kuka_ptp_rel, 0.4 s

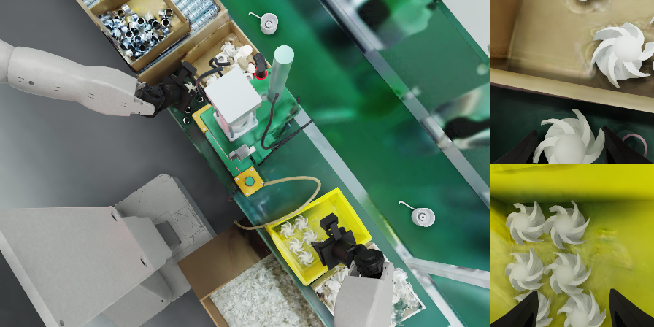R joints -62 -61 92 87 -26 -22 62, 510 -295 73, -18 40 -90, 97 -9 -24, 53. L joints 7 62 -48 -112 92 11 -56, 454 313 20, 55 14 -83, 25 -97 0, 49. Camera 397 -85 1117, 6 9 -99, 82 -58 -1

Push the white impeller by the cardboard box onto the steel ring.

R: GRIP(53.0)
L: PTP_REL {A1 -1.68, A2 0.69, A3 0.04, A4 -0.47, A5 -1.72, A6 -3.51, A7 2.88}
L: GRIP(5.9)
